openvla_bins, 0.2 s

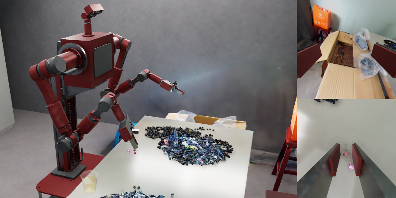R -70 242 1704, 41 86 31, 0 34 -94, 21. L 228 -41 2255, 85 49 -18, -25 7 -97, 92. Camera 849, 0 -94 -34

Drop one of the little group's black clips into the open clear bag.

124 106 112 128 127 129 176 135 140 91 149 136 155 254
